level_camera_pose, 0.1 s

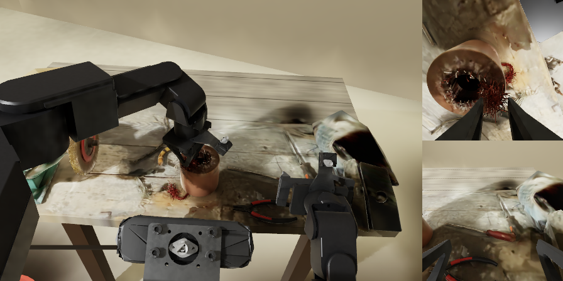R 225 574 453, 3 37 93, 100 0 -3, 99. L -34 607 531, 1 100 -3, -52 -2 -85, 28. Camera 729, 2 72 70, 100 -3 0
R556643363503537593600500497099 L492652383501600497448498415028

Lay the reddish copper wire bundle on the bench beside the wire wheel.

L490649384501600500448500415023
